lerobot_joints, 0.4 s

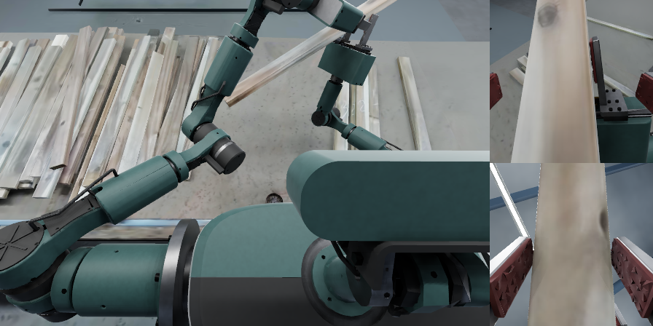R joints 147 -103 31 32 -111 -87 71, 586 -195 409, 45 -21 87, 86 38 -35, 49. L joints -157 -133 107 -62 -18 75 7, 559 -148 430, 37 -81 -46, -88 -46 10, 86. Camera -2 105 759, 45 0 -89, 0 -100 0
{"right_j1.pos": 147.0, "right_j2.pos": -102.8, "right_j3.pos": 30.5, "right_j4.pos": 32.4, "right_j5.pos": -110.9, "right_j6.pos": -86.8, "right_j7.pos": 70.9, "right_grip.pos": 57, "left_j1.pos": -156.8, "left_j2.pos": -133.2, "left_j3.pos": 107.3, "left_j4.pos": -62.4, "left_j5.pos": -18.1, "left_j6.pos": 74.8, "left_j7.pos": 7.1, "left_grip.pos": 100}

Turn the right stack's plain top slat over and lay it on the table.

{"right_j1.pos": 146.0, "right_j2.pos": -102.5, "right_j3.pos": 32.6, "right_j4.pos": 32.6, "right_j5.pos": -114.0, "right_j6.pos": -84.9, "right_j7.pos": 74.0, "right_grip.pos": 6, "left_j1.pos": -157.5, "left_j2.pos": -132.9, "left_j3.pos": 103.1, "left_j4.pos": -59.6, "left_j5.pos": -21.4, "left_j6.pos": 73.9, "left_j7.pos": 4.5, "left_grip.pos": 100}
